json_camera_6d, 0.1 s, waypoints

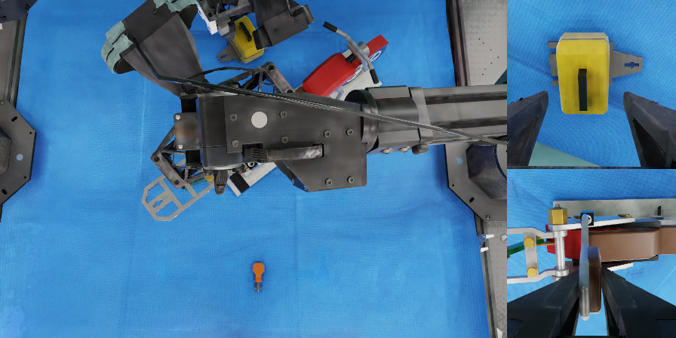R -34 -54 452, -7 -13 99, 78 -62 -3, 9. L -11 -251 641, -2 21 98, -87 48 -12, 54. Camera 675, 4 -19 -98
{"right": {"position": [-0.034, -0.054, 0.452], "rotation": [-0.616, -0.774, -0.148, 0.785, -0.619, -0.025], "gripper": 0.009}, "left": {"position": [-0.011, -0.251, 0.641], "rotation": [0.495, 0.853, -0.169, -0.869, 0.481, -0.118], "gripper": 0.054}}

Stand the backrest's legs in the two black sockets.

{"right": {"position": [-0.034, -0.050, 0.451], "rotation": [-0.620, -0.773, -0.135, 0.782, -0.623, -0.021], "gripper": 0.000}, "left": {"position": [-0.014, -0.260, 0.651], "rotation": [0.504, 0.852, -0.138, -0.863, 0.490, -0.125], "gripper": 0.056}}
